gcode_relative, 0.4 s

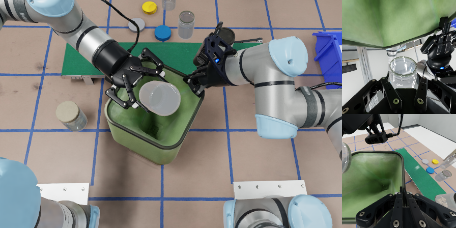R 373 -78 274, 29 54 -79, 89 -46 0, 6. L 258 3 389, -64 -76 -14, 73 -65 22, 72. Camera 0 -5 926, 38 -3 -93, -2 -100 3

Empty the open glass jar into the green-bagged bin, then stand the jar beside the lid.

T1 G91 G1 X0.0 Y0.0 Z0.0 A0.0 B0.0 C0.0 S0.0
T2 G91 G1 X0.4 Y0.2 Z0.0 A-0.6 B-0.5 C-0.3 S31.4
